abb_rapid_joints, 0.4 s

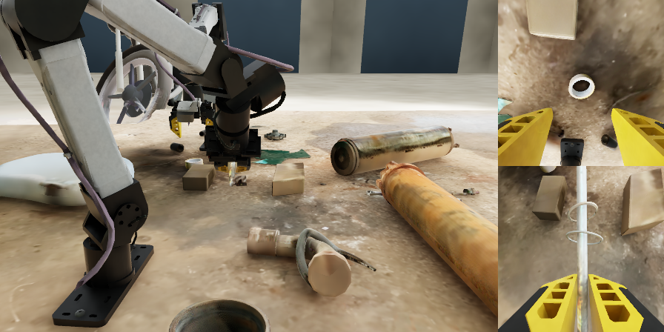R joints 44 75 45 -34 -31 -45, 145 -169 102, -10 64 -77, 99 12 -3, 10. L joints -91 90 67 -64 1 -7, -7 150 97, -2 -6 -100, -99 -10 3, 67. Camera 251 -934 330, -9 95 -28, 100 10 0
T_ROB_R: MoveAbsJ [44.4,74.6,44.7,-34.3,-31.0,-44.9], vmax, fine, tool0;
T_ROB_R: g_MoveTo 10.2;
T_ROB_L: MoveAbsJ [-91.1,90.0,66.7,-63.6,1.4,-6.5], vmax, fine, tool0;
T_ROB_L: g_MoveTo 67.4;

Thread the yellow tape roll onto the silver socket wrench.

T_ROB_R: g_MoveTo 0.0;
T_ROB_L: MoveAbsJ [-91.9,91.3,64.1,-62.1,0.4,-8.2], vmax, fine, tool0;
T_ROB_L: g_MoveTo 67.7;
